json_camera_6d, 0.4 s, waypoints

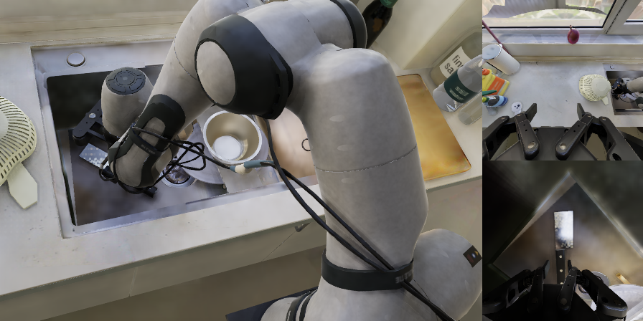R -284 25 1102, -23 47 85, 43 -73 53, 46. L -604 -27 369, -37 -2 93, 92 -16 36, 89. Camera 1073, 26 -45 -85
{"right": {"position": [-0.284, 0.025, 1.102], "rotation": [-0.874, -0.485, 0.032, 0.428, -0.734, 0.527], "gripper": 0.046}, "left": {"position": [-0.604, -0.027, 0.369], "rotation": [-0.142, -0.987, -0.080, 0.919, -0.161, 0.359], "gripper": 0.089}}

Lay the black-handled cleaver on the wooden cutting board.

{"right": {"position": [-0.289, 0.018, 1.103], "rotation": [-0.873, -0.488, 0.000, 0.416, -0.743, 0.524], "gripper": 0.046}, "left": {"position": [-0.604, -0.027, 0.369], "rotation": [-0.142, -0.987, -0.080, 0.919, -0.161, 0.359], "gripper": 0.089}}
